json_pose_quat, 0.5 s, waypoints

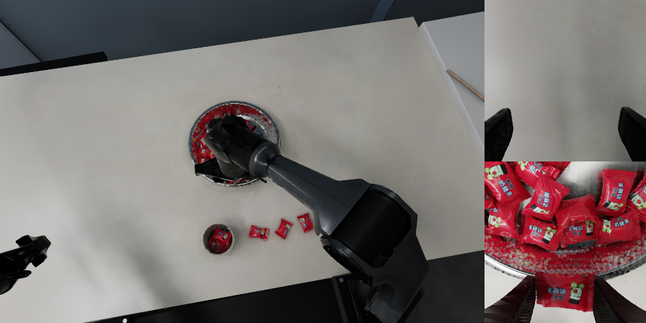R 308 -57 70, -4 -3 -100, -10 -99 3, 43. L 202 367 160, 42 4 -91, 40 -90 14, 84. Camera 115 -43 760, 31 -5 -95, -18 -98 -1
{"right": {"position": [0.308, -0.057, 0.070], "rotation": [0.015, 0.998, -0.049, -0.021], "gripper": 0.043}, "left": {"position": [0.202, 0.367, 0.160], "rotation": [0.026, 0.952, 0.218, 0.214], "gripper": 0.084}}

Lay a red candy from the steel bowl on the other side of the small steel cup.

{"right": {"position": [0.256, 0.069, 0.098], "rotation": [-0.035, 0.969, 0.242, 0.032], "gripper": 0.038}, "left": {"rotation": [0.025, 0.952, 0.218, 0.213]}}
